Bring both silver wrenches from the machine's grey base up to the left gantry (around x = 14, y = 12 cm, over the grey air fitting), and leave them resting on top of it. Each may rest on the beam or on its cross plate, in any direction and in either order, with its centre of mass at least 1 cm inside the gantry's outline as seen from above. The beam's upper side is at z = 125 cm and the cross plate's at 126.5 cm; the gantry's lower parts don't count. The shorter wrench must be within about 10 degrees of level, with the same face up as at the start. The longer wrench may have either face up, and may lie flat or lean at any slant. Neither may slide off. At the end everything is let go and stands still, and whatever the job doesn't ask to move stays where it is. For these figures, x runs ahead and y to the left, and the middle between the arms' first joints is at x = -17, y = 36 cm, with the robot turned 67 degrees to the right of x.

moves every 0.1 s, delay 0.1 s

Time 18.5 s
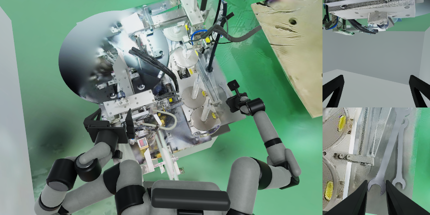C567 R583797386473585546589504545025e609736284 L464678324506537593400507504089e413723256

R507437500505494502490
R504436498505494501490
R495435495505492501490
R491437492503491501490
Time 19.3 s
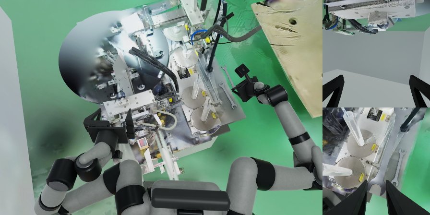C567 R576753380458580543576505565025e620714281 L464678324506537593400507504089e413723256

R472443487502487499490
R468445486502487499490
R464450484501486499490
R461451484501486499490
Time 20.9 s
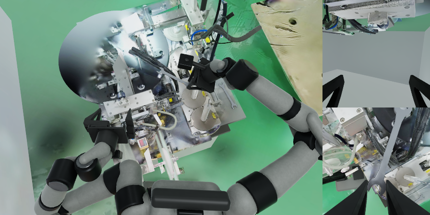C567 R521696354448585507519503598025e603673297 L464678324506537593400507504089e413723256

R469484481501493499490
R478486487502495499490e486480499
R477496487501495499490e487483500
R473500488502496499490
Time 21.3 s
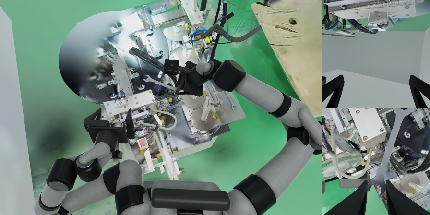C567 R511694347449586501511505599025e597670300 L464678324506537593400507504089e413723256

R471501487502496499490
R476502488501496499490
R484506494e492492500
R489509497e496492496
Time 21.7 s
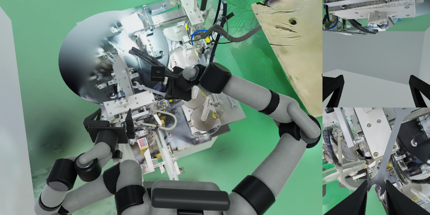C567 R502697343450587499506505600025e592669304 L464678324506537593400507504089e413723256

R491507499
R492504501
R494502499
R495504499e499492495
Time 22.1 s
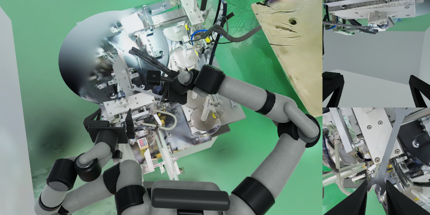C567 R499700343451587500507504600025e591667303 L464678324506537593400507504089e413723256

R497504501e500490492
R498501502
R500499504
R499500503
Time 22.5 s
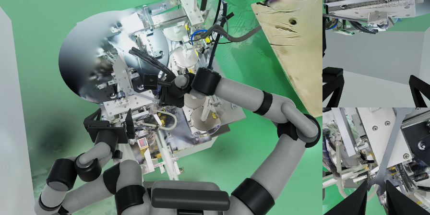C567 R497703341451587498505505600025e590666303 L464678324506537593400507504089e413723256

R499501502
R499501502
R499500502e501495496
R499498502e501494495
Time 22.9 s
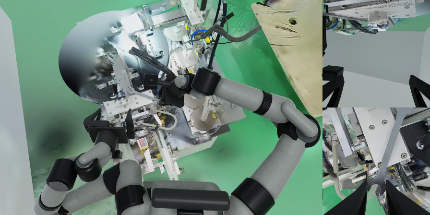C567 R497704342451587499505504600025e591666303 L464678324506537593400507504089e413723256

hold
R500498501
R500498502
R500498502
R500498502
R501498502
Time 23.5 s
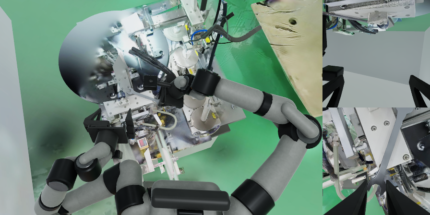C567 R497704341451587499505503600025e591665302 L464678324506537593400507504089e413723256

hold
hold
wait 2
R500500500500499500519
R500500500500499500519
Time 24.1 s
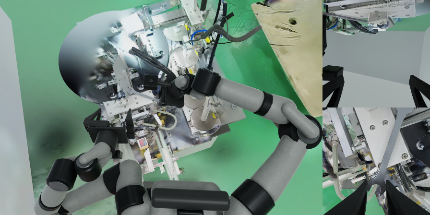C567 R497704342451587500505503600025e591665302 L464678324506537593400507504089e413723256

R500493500500500500517
R501488500
R509480503
R517474505500500500500
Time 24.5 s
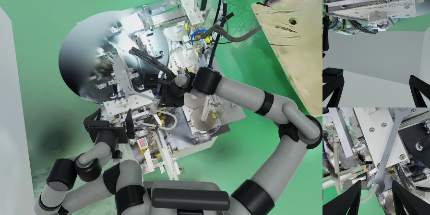C567 R497702342450587499505504600042e591664301 L464678324506537593400507504089e413723256

R528481515501504501500
R532492518501506501500
R534498518501505502500
R523500511500503501500
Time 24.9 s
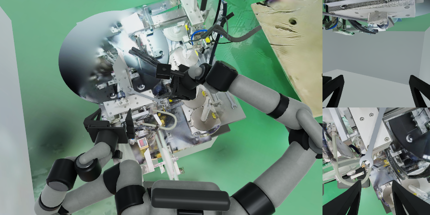C567 R508695347449586502510503599042e595662295 L464678324506537593400507504089e413723256

R522506512500504501492
R524511514500505501492
R528516517500506502495
R523512514500506501500
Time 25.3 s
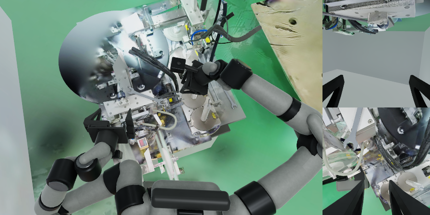C567 R517697352447584506517504598033e601663291 L464678324506537593400507504089e413723256

R521514512500505501500
R523517513501506501500
R529521517501508501500
R521517511500506500500
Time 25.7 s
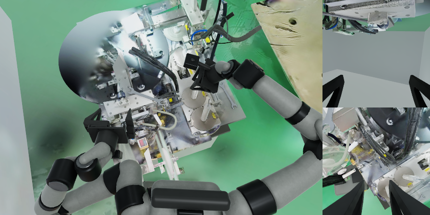C567 R527702358445583512526503597033e605666287 L464678324506537593400507504089e413723256

R520516509500506500500
R523518512501507501500
R529521514501509501500
R520519508499506501500
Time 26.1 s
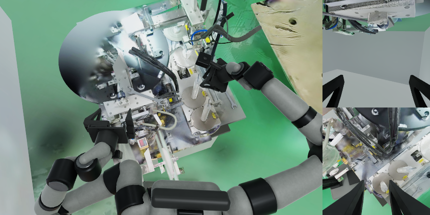C567 R537708363446582519535502593033e609669284 L464678324506537593400507504089e413723256

R519517507499505501500
R522519510500507501500
R529522512500510501500
R520519506499506501500
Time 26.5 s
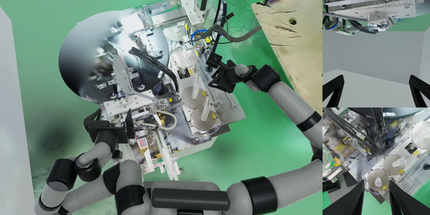C567 R545714367447581524544502590033e612671281 L464678324506537593400507504089e413723256

R520518507499506501500
R523521510500508501500
R528525513500510501500
R520521507499507500500
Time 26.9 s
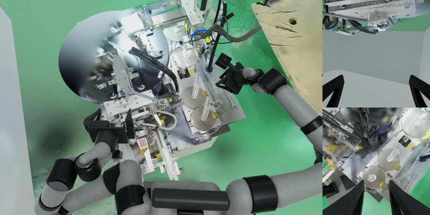C567 R554721370449580530553502585033e614673278 L464678324506537593400507504089e413723256

R518520506499507500500
R520523508500508501500
R526527511500510501500
R519524505499507500500
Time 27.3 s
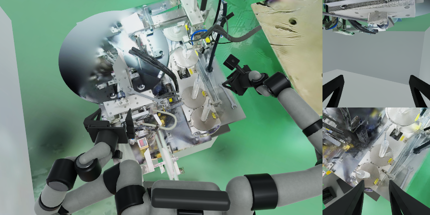C567 R563729374452580536562502578033e615675277 L464678324506537593400507504089e413723256

R515522505499506501500
R516526508500507501500
R522531510500509500500
R515526504499506500500
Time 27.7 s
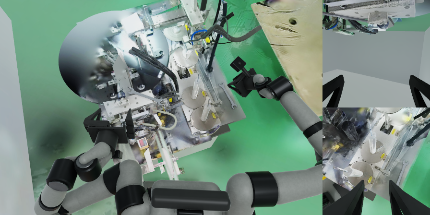C567 R570738377455579542570502572033e616678278 L464678324506537593400507504089e413723256

R511524505499506501500
R513528508500507501500
R516533510500508500500
R509528504498505500500
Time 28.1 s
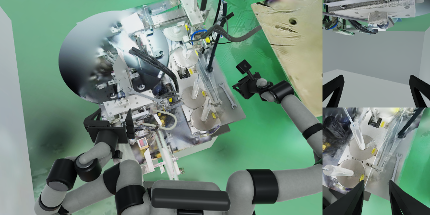C567 R578747380461579547577501563033e617682279 L464678324506537593400507504089e413723256

R504527505499504501500
R506530509500505501500
R510535511500507501500
R505528505499505500500
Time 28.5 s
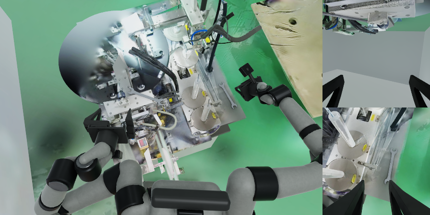C567 R583758383464579550582502557033e617688281 L464678324506537593400507504089e413723256

R502526507499504500500
R503529512499504500500
R506533515500505500500e496529513
R501527508e498524508
